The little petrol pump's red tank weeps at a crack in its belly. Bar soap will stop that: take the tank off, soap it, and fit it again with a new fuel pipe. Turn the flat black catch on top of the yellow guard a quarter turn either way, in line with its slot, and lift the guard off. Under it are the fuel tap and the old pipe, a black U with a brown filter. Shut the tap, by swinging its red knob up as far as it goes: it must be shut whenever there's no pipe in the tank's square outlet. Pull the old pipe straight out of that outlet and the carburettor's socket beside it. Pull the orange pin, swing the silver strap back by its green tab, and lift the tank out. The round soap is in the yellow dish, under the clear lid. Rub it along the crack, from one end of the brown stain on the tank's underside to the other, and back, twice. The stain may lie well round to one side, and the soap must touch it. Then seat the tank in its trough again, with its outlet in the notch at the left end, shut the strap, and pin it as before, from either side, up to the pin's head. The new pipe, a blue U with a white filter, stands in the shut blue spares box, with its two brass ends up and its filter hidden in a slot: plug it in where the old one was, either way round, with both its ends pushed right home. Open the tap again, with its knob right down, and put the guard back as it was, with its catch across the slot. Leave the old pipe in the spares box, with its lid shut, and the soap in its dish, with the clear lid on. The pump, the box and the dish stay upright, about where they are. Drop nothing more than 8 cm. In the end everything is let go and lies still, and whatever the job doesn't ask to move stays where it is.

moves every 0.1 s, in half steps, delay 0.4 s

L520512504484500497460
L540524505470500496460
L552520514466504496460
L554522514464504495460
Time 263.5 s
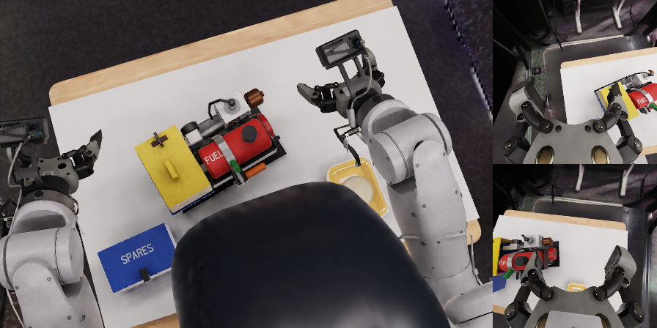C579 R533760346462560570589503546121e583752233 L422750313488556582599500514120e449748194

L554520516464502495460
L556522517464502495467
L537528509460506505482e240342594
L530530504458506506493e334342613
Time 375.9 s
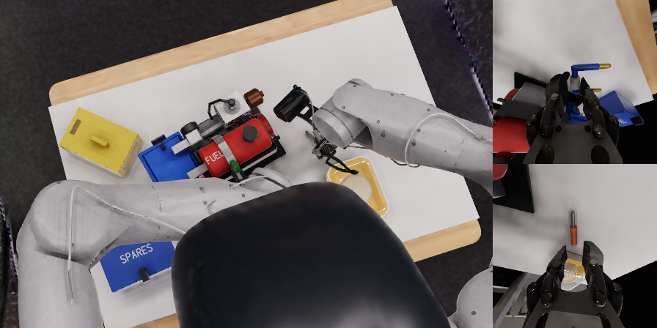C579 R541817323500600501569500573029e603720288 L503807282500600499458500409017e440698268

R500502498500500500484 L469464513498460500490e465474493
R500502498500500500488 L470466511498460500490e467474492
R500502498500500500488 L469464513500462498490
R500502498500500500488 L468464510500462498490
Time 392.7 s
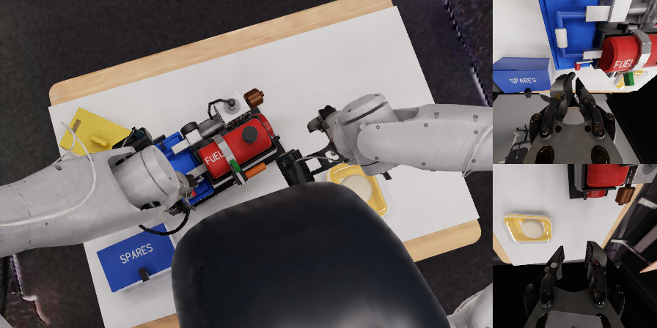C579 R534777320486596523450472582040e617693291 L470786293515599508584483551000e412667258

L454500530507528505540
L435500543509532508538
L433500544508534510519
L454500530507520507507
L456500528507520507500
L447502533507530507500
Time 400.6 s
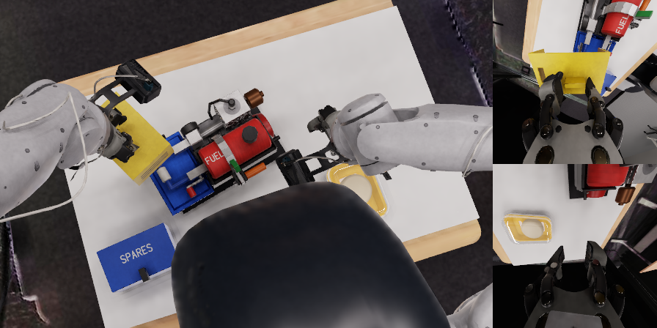C579 R534777320486596523450472582040e617693291 L448760312515598515570500429038e421640252

L539522479500516500490
L528516483500512498490
L518518491
L511522494
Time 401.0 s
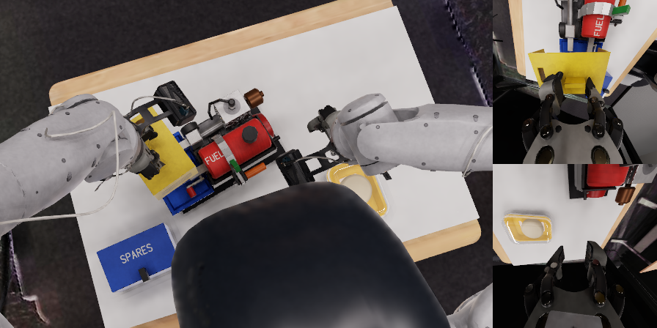C579 R534777320486596523450472582040e617693291 L458766307516598512558500419038e425641256

L509522496
L507518495498502500490
L507516497
L507516497
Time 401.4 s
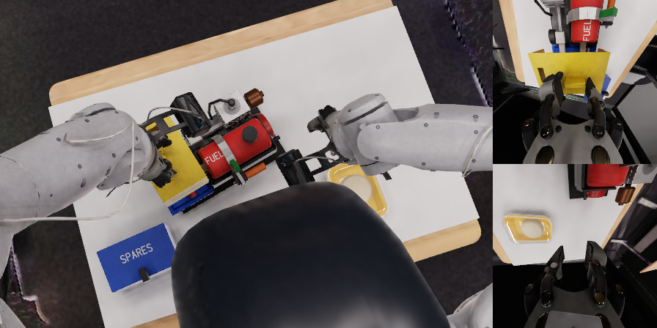C579 R534777320486596523450472582040e617693291 L463769304518598511553500415038e427643258

L507518495500504500490
L505514495
L503508496
L500504498
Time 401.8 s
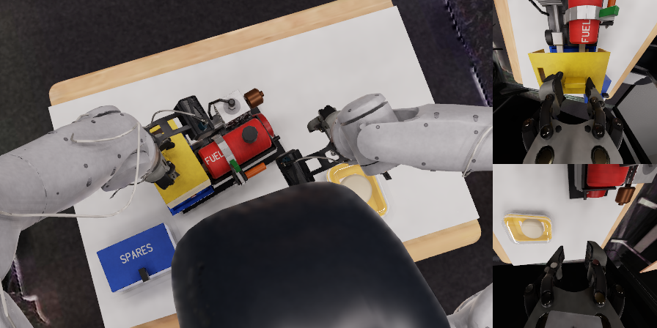C579 R534777320486596523450472582040e617693291 L463772304518598511553500415038e428645259

hold
L503502496
L503502496
hold
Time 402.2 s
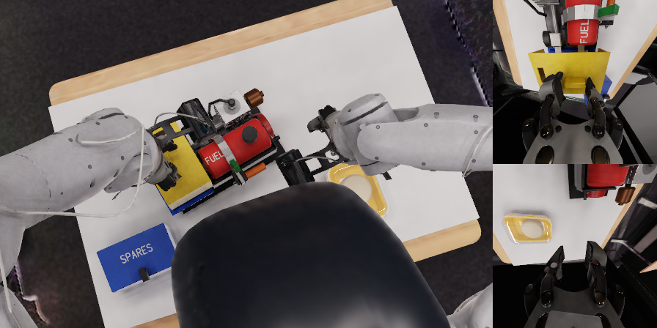C579 R534777320486596523450472582040e617693291 L464774304518598511552500414038e428647260

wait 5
L498506500
L496512499
L496514499
L496512499
L498512500
L498512502
L498514502
L498514502
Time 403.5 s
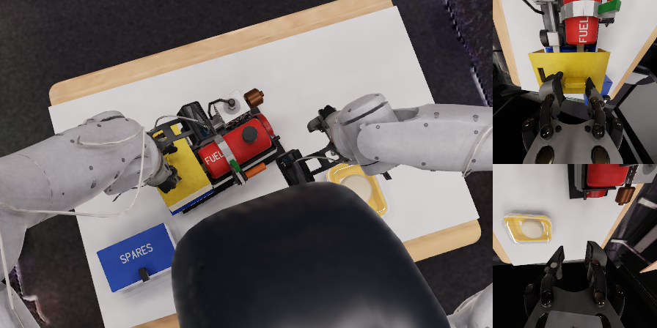C579 R534777320486596523450472582040e617693291 L464776303518598510551500414038e428648261

L498512500
L500512502
L500514502
L500514500
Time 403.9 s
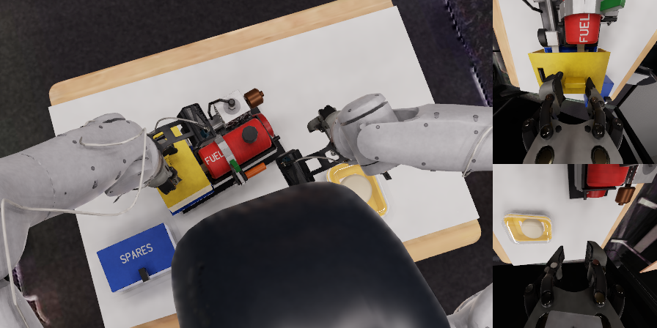C579 R534777320486596523450472582040e617693291 L464779303518598510551500414038e428650262

L498514500
L498514500
L498512502
L500506502
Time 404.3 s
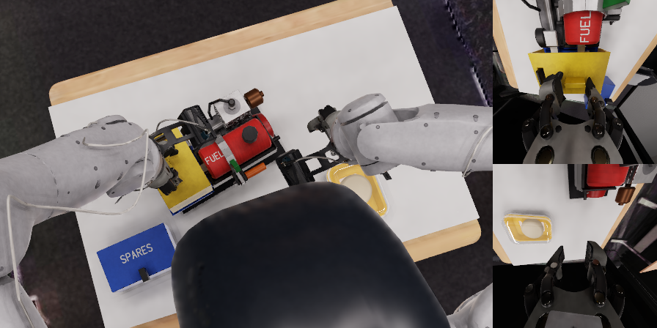C579 R534777320486596523450472582040e617693291 L464781303518598510551500414038e429652263

hold
hold
hold
L500502500500498498514
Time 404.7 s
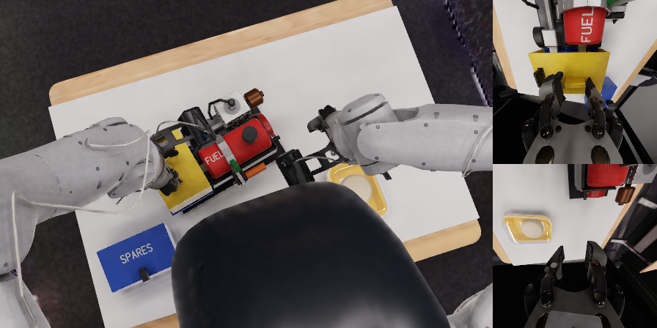C579 R534777320486596523450472582040e617693291 L464784303518598511551500414038e429654264

L500502500500498498508
L498502498500500500506
hold
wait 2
L497472504
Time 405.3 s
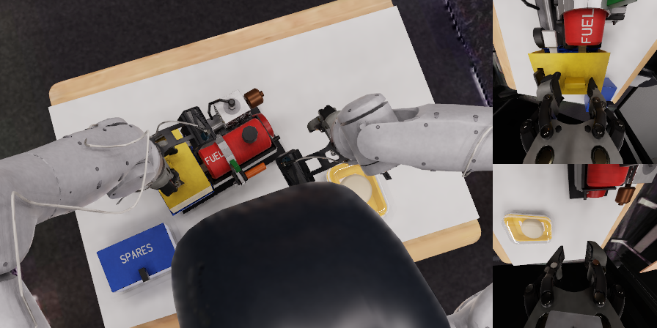C579 R534777320486596523450472582040e617693291 L464784303518598511552500414046e429653264

L497444507498500502500
L487450538494500511500
L478474563490500521500
L480488561492500519500
L484506552493500515482
L483522550489500516482
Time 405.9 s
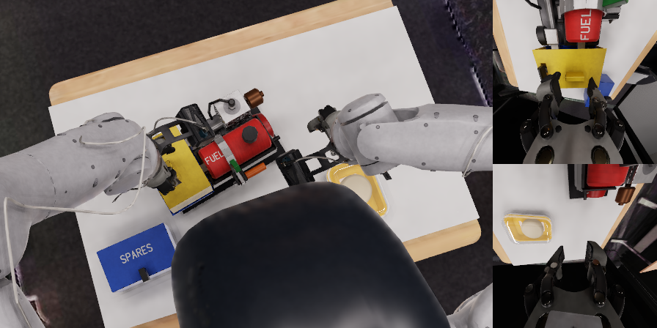C579 R534777320486596523450472582040e617693291 L462779304516598508552499414046e429651263

L490538533494500511488
L498548512
L498534498498500500471
L500512500498500500471
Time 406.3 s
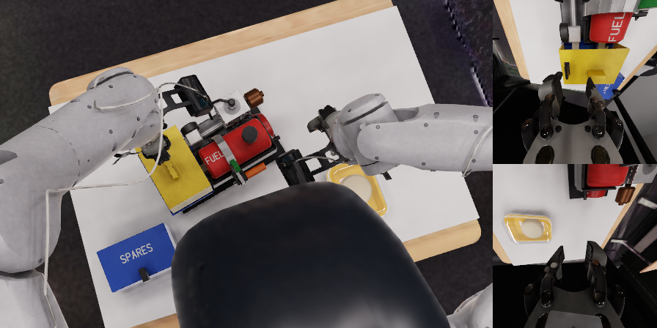C579 R534777320486596523450472582040e617693291 L458777315503600501552500414035e436653266

L500500502500500500484
L502500498500500500495
L502500498500500500495
L502500498500500500495
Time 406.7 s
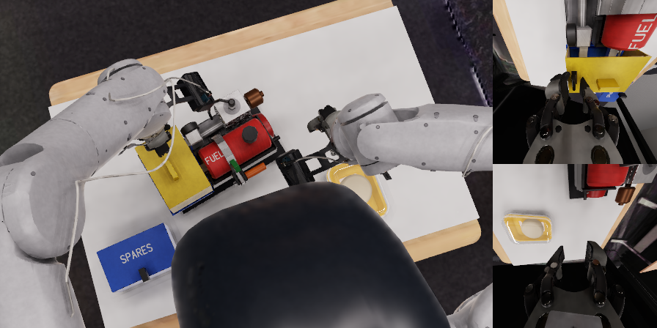C579 R534777320486596523450472582040e617693291 L457784318500600500551500414011e440661269

L502500498500464500495
L502500498500428500495
L502500498498416498495
L502500498498416498495
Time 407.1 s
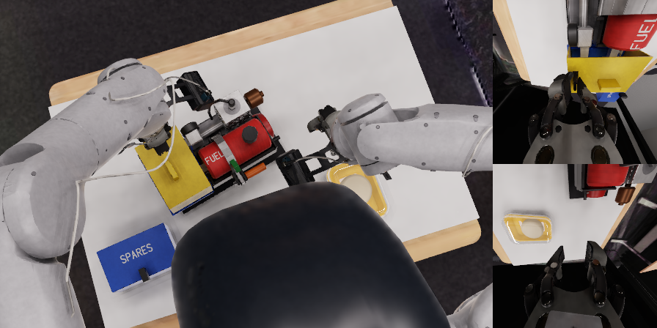C579 R534777320486596523450472582040e617693291 L457784318500600500552500414006e440661269

L502500500500416498495
L502500500500418498495
L502500500500418498495
L502500500500416498495
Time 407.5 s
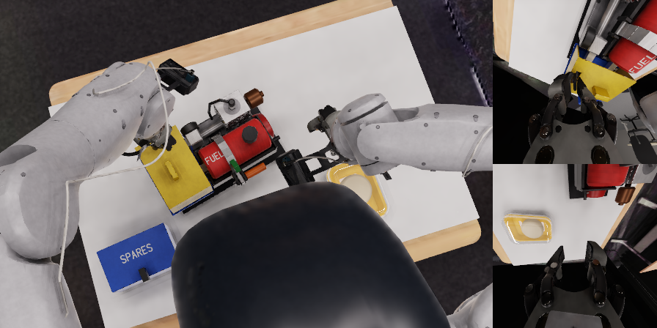C579 R534777320486596523450472582040e617693291 L457784318499600500586500450006e437662269

L502500500500416498495
L500500500500416498495
L500500500500452498535
L500500500498488498535
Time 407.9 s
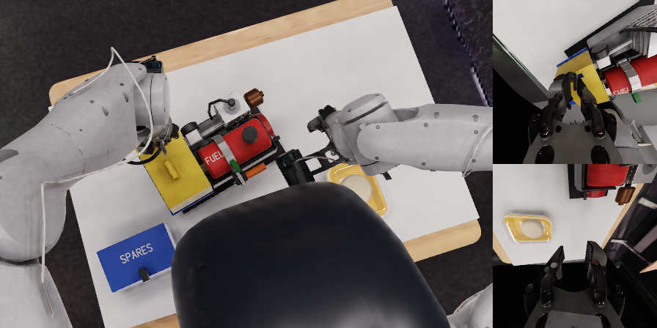C579 R534777320486596523450472582040e617693291 L457784318500600500600500510006e433664268

L502500500498498498527
L502500502500500500508
hold
hold
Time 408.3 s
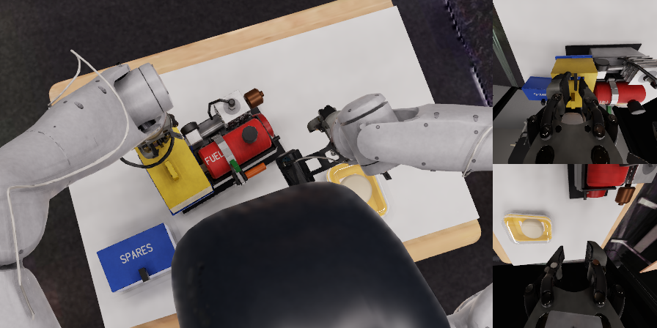C579 R534777320486596523450472582040e617693291 L457784318500600500586500551022e428667267

hold
L500466498
L501432496
L504410501e501422482
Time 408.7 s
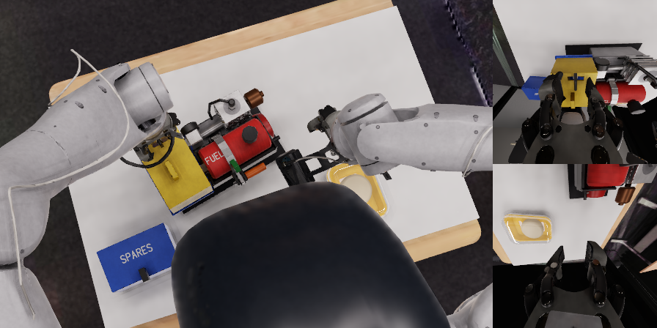C579 R534777320486596523450472582040e617693291 L458784318500600499586500551039e428666267

L502410498e508420479
L498444500
L498480502
hold
hold
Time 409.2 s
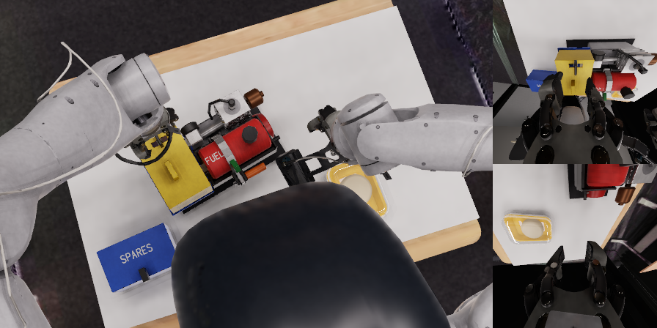C579 R534777320486596523450472582040e617693291 L458771316501600499586500552039e427658265

hold
hold
hold
hold
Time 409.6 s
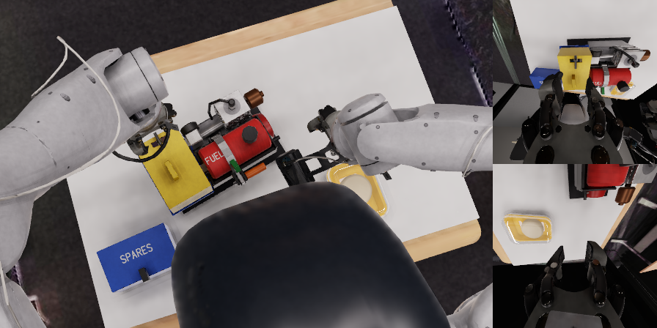C579 R534777320486596523450472582040e617693291 L458767317500600500586500551039e428653263

hold
hold
hold
hold
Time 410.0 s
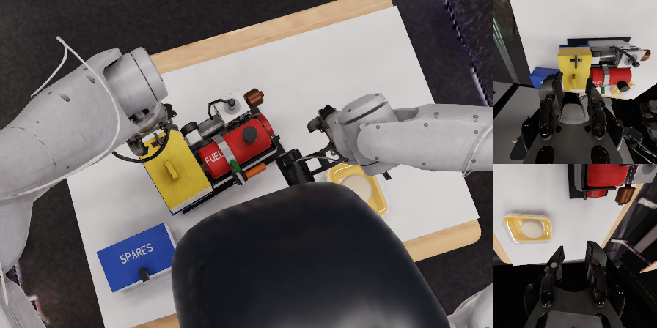C579 R534777320486596523450472582040e617693291 L458767316500600499586500551039e428653263

hold
hold
hold
hold
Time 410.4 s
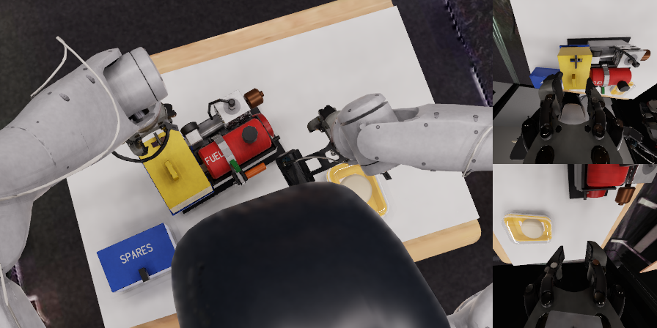C579 R534777320486596523450472582040e617693291 L458767316500600499586500551039e428653263

hold
hold
hold
hold
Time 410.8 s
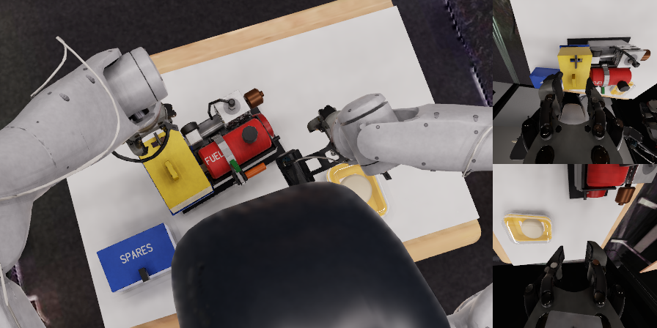C579 R534777320486596523450472582040e617693291 L458767316500600499586500551039e428653263

done
